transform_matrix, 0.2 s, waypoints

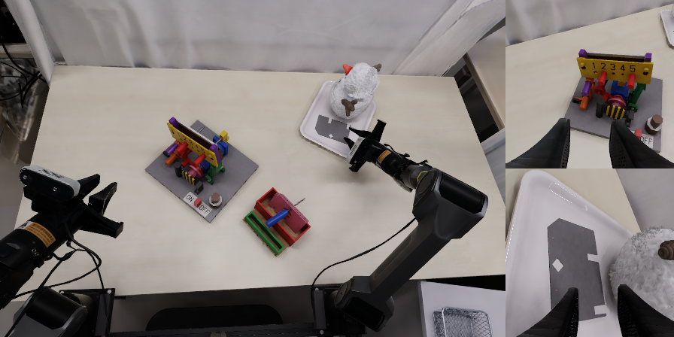R 474 -394 66, 80 37 -48, 59 -32 74, 27. L 205 208 307, 78 -32 -54, -40 -92 -3, 28. Camera -3 0 859, 41 -11 -91, -2 -99 11
right matrix: -0.122 0.594 0.795 0.474 0.874 -0.316 0.370 -0.394 0.471 0.740 -0.481 0.066; gripper: 0.027
left matrix: 0.482 -0.401 0.779 0.205 -0.240 -0.916 -0.323 0.208 0.842 -0.031 -0.538 0.307; gripper: 0.028

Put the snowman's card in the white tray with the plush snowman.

right matrix: -0.133 0.600 0.789 0.412 0.874 -0.305 0.379 -0.412 0.467 0.740 -0.484 0.136; gripper: 0.052
left matrix: 0.484 -0.401 0.778 0.205 -0.244 -0.915 -0.320 0.208 0.840 -0.034 -0.541 0.307
